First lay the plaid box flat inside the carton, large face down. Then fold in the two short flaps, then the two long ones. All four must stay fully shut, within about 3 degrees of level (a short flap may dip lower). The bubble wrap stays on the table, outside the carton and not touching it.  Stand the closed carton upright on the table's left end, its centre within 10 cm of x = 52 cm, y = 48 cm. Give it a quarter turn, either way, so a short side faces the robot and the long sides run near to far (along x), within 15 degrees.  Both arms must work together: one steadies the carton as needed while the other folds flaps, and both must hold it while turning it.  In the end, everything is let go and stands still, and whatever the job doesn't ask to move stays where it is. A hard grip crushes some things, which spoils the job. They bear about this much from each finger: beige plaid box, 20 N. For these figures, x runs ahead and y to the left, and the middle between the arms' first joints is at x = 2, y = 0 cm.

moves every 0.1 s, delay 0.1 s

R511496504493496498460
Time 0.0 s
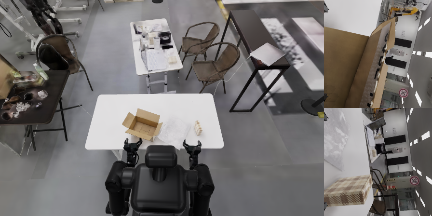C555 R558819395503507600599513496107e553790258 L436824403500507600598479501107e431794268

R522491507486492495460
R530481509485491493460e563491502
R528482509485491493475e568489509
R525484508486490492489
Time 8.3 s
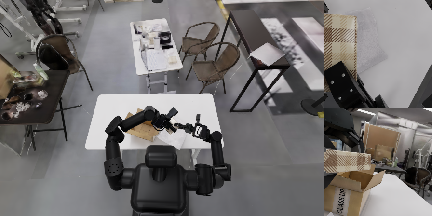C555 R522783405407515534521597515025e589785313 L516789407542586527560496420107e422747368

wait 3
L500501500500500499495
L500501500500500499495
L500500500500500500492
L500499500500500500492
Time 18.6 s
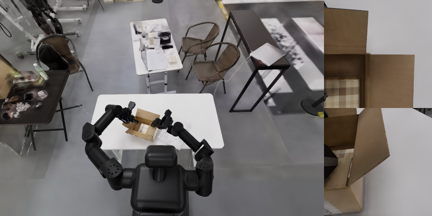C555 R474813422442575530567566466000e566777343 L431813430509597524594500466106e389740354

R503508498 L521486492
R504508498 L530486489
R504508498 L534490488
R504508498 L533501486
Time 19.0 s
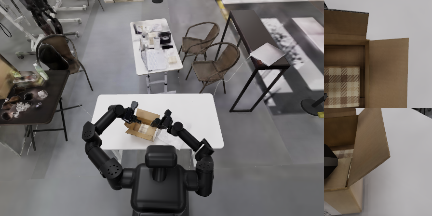C555 R474813422441575530567566466000e567776344 L439808427509597524594500466106e390739355

R504508498 L529510485
R503508499 L518511488
R503508499e504496503 L511515490
R503508498e505495503 L507518492
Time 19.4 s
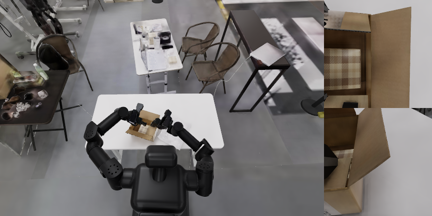C555 R474813422441575530567566466000e567776344 L449810422509596525594500466106e391741355

R504508498 L507521491
R504507498 L506515493
R504507498 L503513496
R504507498 L501512498
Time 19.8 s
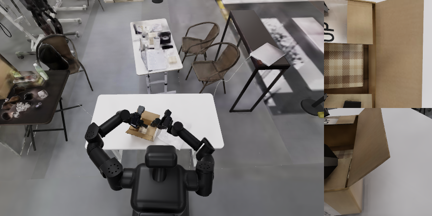C555 R474813422441575531567566466000e568775345 L451816420509597524594500466107e391744355

R504507498 L500511498
R504508498 L500511499
R504508498 L500511499
R504507498 L500511499
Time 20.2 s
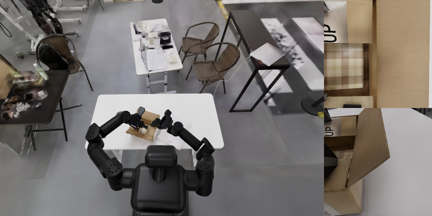C555 R474813422441575530567566466000e568775345 L451819420509596524594500465107e392745355

R504507498 L499510499
R504507498 L499507499
R504508498e503497502 L498506498
R504508498e503497502 L498506498
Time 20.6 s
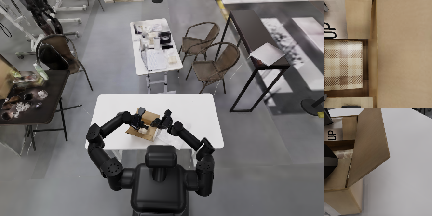C555 R474813422441575530567566466000e568775345 L451820421510596525594499465107e392746355

R504507498 L498506498
R504507498 L498506498
R504507498 L498506498
R504507498 L498506498
R504507498 L498505498
R504507498 L497505498
R504508498 L498506498
R504508498 L498506498
R504507498 L497505498
R504507498 L497505498
R504507498 L498494495
R503507498 L498482493
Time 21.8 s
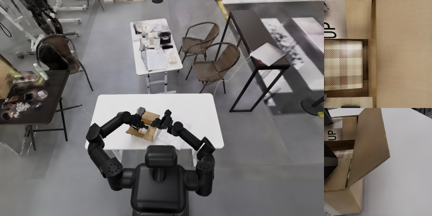C555 R474813422441575531567566466000e569774345 L451820420510597524594499465107e392745354

R503508498 L497475486
R504508498 L495473481
R504507498 L493478474
R503507498 L492481472501499500500
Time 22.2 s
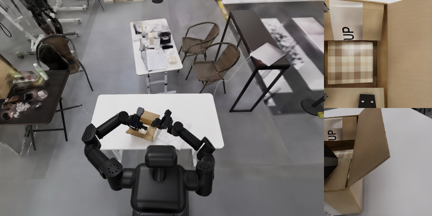C555 R474813422441575531567566466000e569774345 L449810412509597523594500466107e385742350

R503507498 L491485469
R504507498 L490487467
R504508498 L490491466
R503508498 L490493466
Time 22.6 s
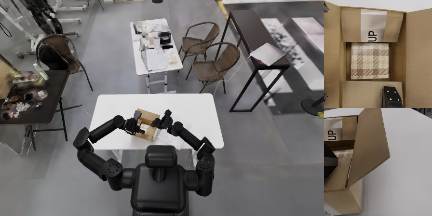C555 R474813422441575531567566466000e569774345 L446805401509597524594500467107e378740342

R503507498 L490499465
R503507498e503496502 L490504466
R504507498e503496502 L493514476
R504508498 L496521486
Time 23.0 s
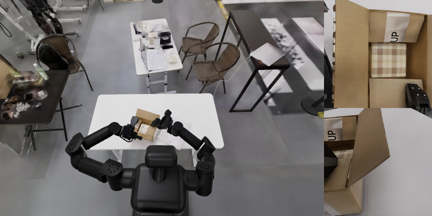C555 R474813422441575530567566466000e569773346 L442805389509596525594500467107e371738333

R503508498 L501529499
R503507498 L504532509e509520508
R503507498 L507513517e512516515
R503507498 L509492520
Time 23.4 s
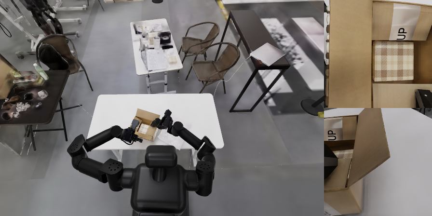C555 R474813422441575530567566466000e569773346 L442814389509597524594500466107e373742333

R503507498 L509482528
R503508498 L509484530
R503508498 L509488531
R503507498 L510492531
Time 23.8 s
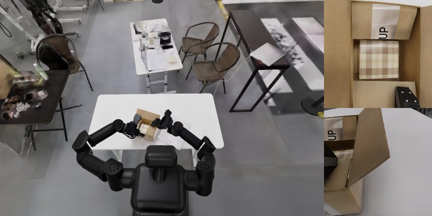C555 R474813422441575530567566466000e569773346 L446809399509597524594500466107e378743341

R503507498 L510500531
R503508498 L509506530
R503507498 L508516526
R503507498 L507522522
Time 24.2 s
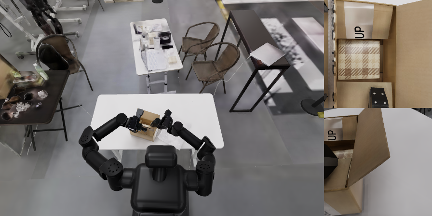C555 R474813422441575530567566466000e569773346 L450810412509596525594500466107e385745349

R503508498 L504523513
R503507498e503497502 L502522506
R503507498e503496502 L501516502
R504508498 L500512500
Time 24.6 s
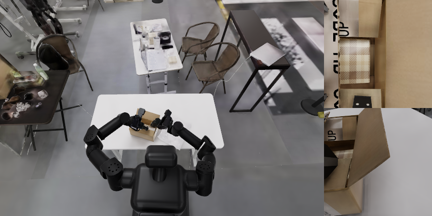C555 R474813422441575530567566466000e570772347 L452818416509596525594500466107e389747352

R504508498 L500507499
R503507498 L499506498
R503493498 L503498505500499500500
R504480497 L506490513501499500500
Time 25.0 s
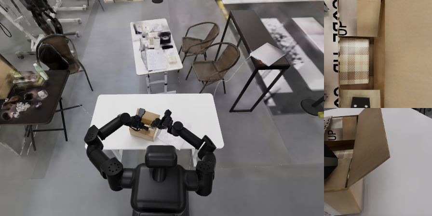C555 R475813421443576530568565466000e571772346 L452818417509596525594500467107e391747353

R503477487 L510485523503500499500
R500479478 L512483530505500499500
R500491468 L512484533505500499500e519499514
R501496466 L512485533504500498500e520499514
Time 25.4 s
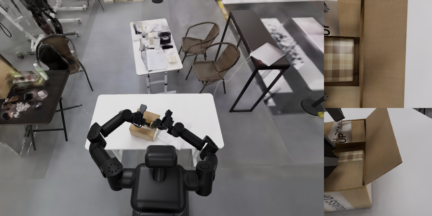C555 R476807415443577530568564465000e574772344 L456813426510595529594500467107e395746357

R501504471 L512485533504499498500
R500509476e505513483 L511484532505499499500
R500512487e500511488 L511484533505500498500
R499511495 L510486533504500498500
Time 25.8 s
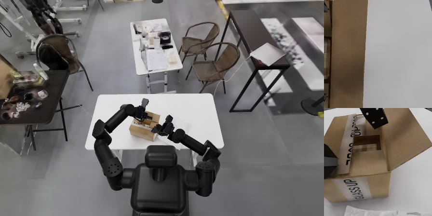C555 R477810405443577530569564465000e578776338 L461807438512593535594500467107e403744362

R499508501 L510489534504500499500
R500510500 L511491534505500499500
R501509499 L509499531504499499500
R502509498 L507505528504499499500
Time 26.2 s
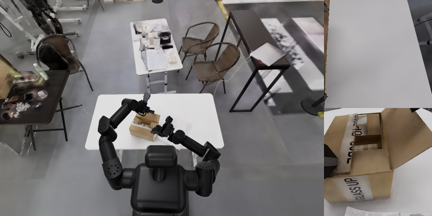C555 R476811405442575531567566467000e578778337 L466803453515590542594499467107e413740367

R502508498 L503518519503500500500
R502508498 L501527511503500500500
R502508498 L495514492
R502508498 L492497476
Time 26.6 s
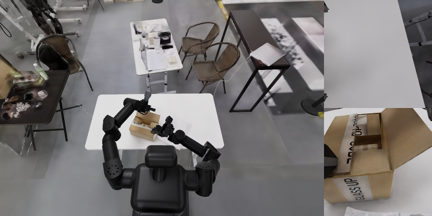C555 R476811405442575531567566467000e578778337 L467808459516588546594500467107e416741368

R502508498 L490487472
R502509498 L490492469e469514483
R502509498 L489501466e471517480
R502508498 L491504466
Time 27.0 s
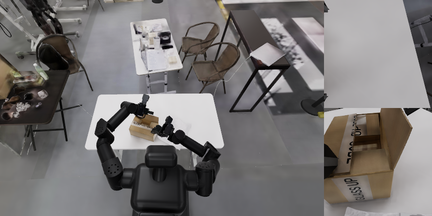C555 R476811405442575531567566467000e578778337 L462804446515587546595501467107e403745362

R502508498 L490510467
R502508498 L491514470
R502508498 L494512480
R502508498 L496513485
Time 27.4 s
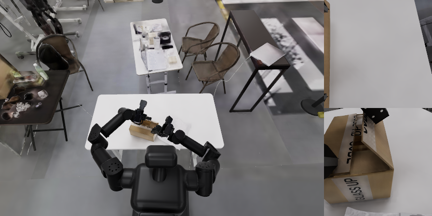C555 R476811405442575531567566467000e578778337 L459807436515587546594501467107e395749356

R502508498 L496514488
R502508498 L495517487
R502508498 L497513490
R502508498 L498512493
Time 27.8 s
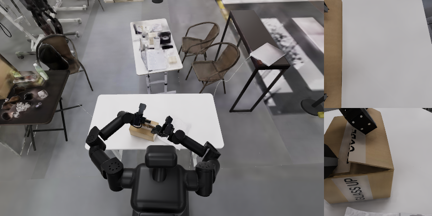C555 R476811405442575531567566467000e578778337 L457811432516587546595500467107e392751352

R502508498 L499512496
R502508498 L499512497
R502508498 L499511497
R502508498 L498510497
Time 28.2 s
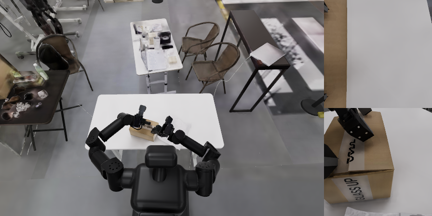C555 R476811405442575531567566467000e578778337 L457815431516587546594500467107e391753351

R502508498 L498510497
R502508498 L498509497
R502508498 L499509496
R502508498 L499509496
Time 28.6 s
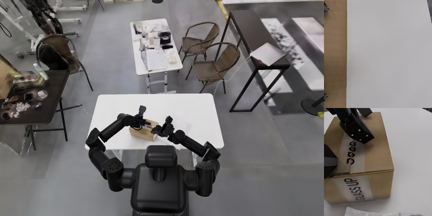C555 R476811405442575531567566467000e578778337 L457816431516587547595500467107e391753351

R502508498 L498508495
R502508498 L498508495
R502508498 L499508495
R502508498 L498508495
R502508498 L498508495
R502508498 L498508495
R502508498 L498508495
R502508498 L498508495
R502508498 L498508495
R502508498 L498508495
R502508498 L498508496
R506500497 L496500500498499500500
R510491496499501500500 L494491504497498500500
R518494493500501503500 L488491516493493499500
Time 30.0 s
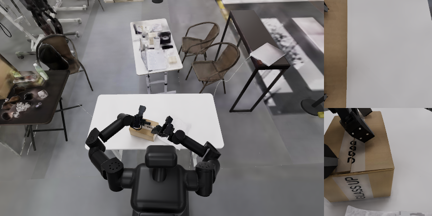C555 R477811404442576530568565466000e579778336 L456815431516588546595500468107e392753352

R521497492502500505500 L484491528490489497500
R520510491503500505500 L481498532489486496500
R515517492503500505500 L480503531489486496500
R506525497502500505500 L485512521489488497500
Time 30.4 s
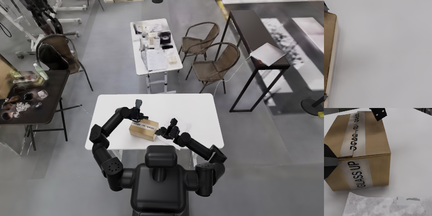C555 R485812401438571532563570467000e586778330 L450814440514593535598492483107e398750358

R498528504502500505500 L488518513491489498500
R497518504 L496525500491490498500
R498506501 L501529490490490498500
R494498502e494505499 L506521488494494498500
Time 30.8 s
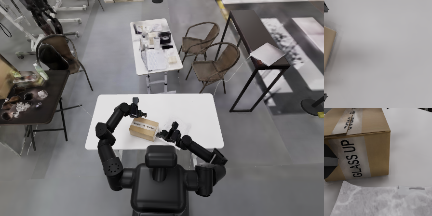C555 R485821401435568534560574468000e587779327 L447821444513596524599487500107e407749363

R491498504e490506501 L507510490498498499500
R488498500 L506502496500504500500
R488497496 L506501499499508500500
R481496489 L508501501499514499500
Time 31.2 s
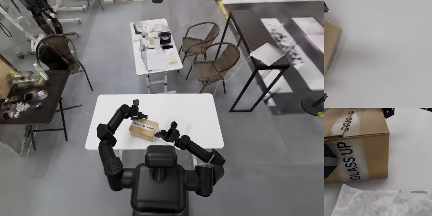C555 R483821402435568534560573468000e584781327 L448825442513597521599487501107e409750363

R475496486 L509500502500518499500
R472496484 L508500501499518500500
R474496484 L508499500499518501500
R474496485 L509499498500519501500
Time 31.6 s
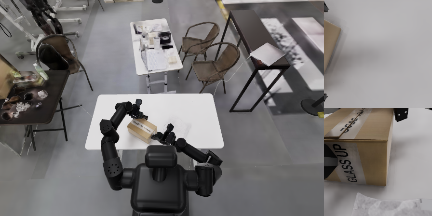C555 R473821395435568534560573468000e579784326 L451825443519597517596486474107e415744367

R473496487 L508500497500519500500
R472496488 L508500495499519500500
R472496489 L509500495499519501500
R471496490 L508501494500520501500
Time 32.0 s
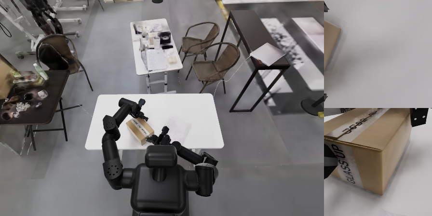C555 R464821390435568534560573469000e573787325 L453825442522597512587486453107e417740369

R471497492 L507501493500520501500
R471497493 L505501491499519501500
R471497495 L504501491499518501500
R471498496 L503501490500518501500
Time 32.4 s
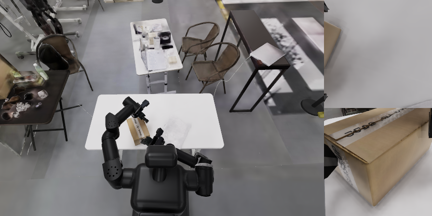C555 R453821387434568533560574469000e565790326 L456824439525597505571486431107e418737370

R471498497 L502501489500519501500
R473498499 L500501489500517500500
R477497500 L500502490500514500500
R482497501 L499502491499511501500
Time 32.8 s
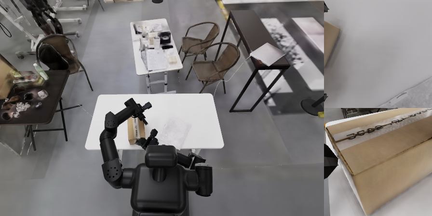C555 R441821385434567533560574469000e555791327 L457824435525597499549486414107e415735369

R490498502 L500501494499507501500
R491498503 L499501496500506501500
R491498503e495494511 L500501495500506500500
R490497502e496493512 L499501495500505500500
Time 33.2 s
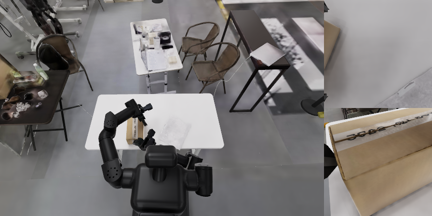C555 R437821385434568533560574468000e551790328 L458824433525597496541486410107e414734369

R492497503 L498501495500505500500
R492497503 L499501495499505501500
R492497503 L499501496499505501500
R492497503 L500501496500505500500e497504498
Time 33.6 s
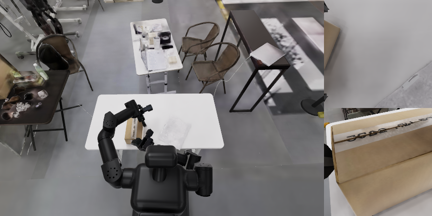C555 R434821385434568533560574469000e549789331 L457824432524597495535486407107e412733368

R495497503e498495508 L500501497500503500500e496504498
R497497502e500496507 L500501497
R499497502 L500501498
R499497502 L499502499
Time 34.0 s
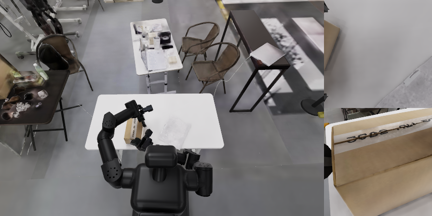C555 R433821385434568533560574469000e548788332 L458824432524597494532487406107e412734368

R499497502 L499502499
R499497502 L499502499
R500497502 L499502499
R500498502 L499502499
R500499502 L499502499
R500499502
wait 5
R508498494500500500540 L507503503501505502500
R516498486500500500540 L515505507502509505500
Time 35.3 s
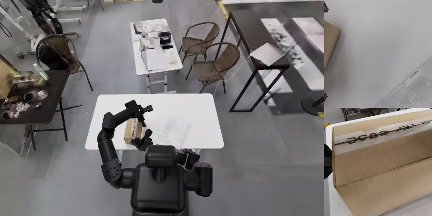C555 R433820385434567534560574469004e549788332 L457825432523597494531487406107e412734368

R525496485500500500540 L518507505504514507500
R529495487499499500540 L514506503506517508500
R532493492499500500540 L507505490506516507500
R533492493499500500540 L505502478505515506500
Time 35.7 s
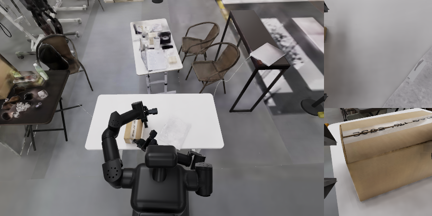C555 R443818382434567535559574469059e559789330 L463829431513599495513494401107e418734370

R531490492499499500540 L498500471504513506500
R531489492500499500527 L496499469504511505500
R526482492500499500514 L489498477503507503500
R522478492 L483497486502504502500
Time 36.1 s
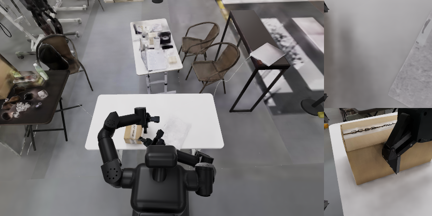C555 R456813381435567535559574469105e570787327 L462830420504600498497499400107e412731368

R515471493 L474496497
R512469494 L472496501e476499489
R509467494 L467497504e475500488
R509467495 L467498504
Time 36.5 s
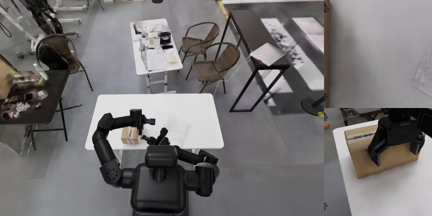C555 R464800379435567535560574469107e576785328 L450830417503600500495500400107e402729364

R505480495 L465498505
R501493497 L463497507
R500502496 L463496508
R499502496 L462496508
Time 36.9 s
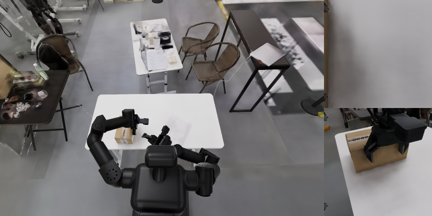C555 R465795379434567535559575469107e577784329 L437830418503600499494499400107e396729361

R499502496 L463497508
R499502496 L463497508
R499502496 L463497508
R499502496 L462497508501499500500
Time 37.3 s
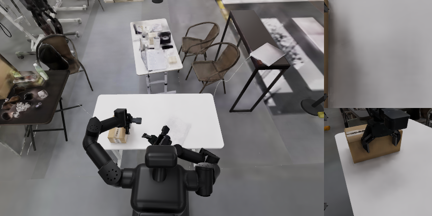C555 R465795379434567535559574469107e577784329 L423830420503600499494499400107e390729356

R499502496 L462497508e487505488
R500501497 L462496508e488506489
L469498506
L474498506
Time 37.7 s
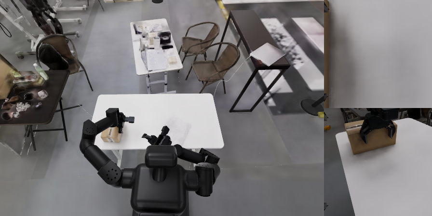C555 R465795378434567535559574469107e577784328 L409830422503600499495499400107e385730352

L492488504
L507479502
L514469504
L510467504
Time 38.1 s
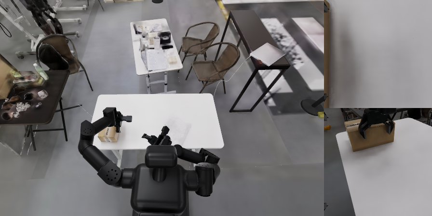C555 R465795378434567535560574469107e577784328 L406826422502600498496498400107e383728351

L505469505
L503480505
L503483504
L503484503
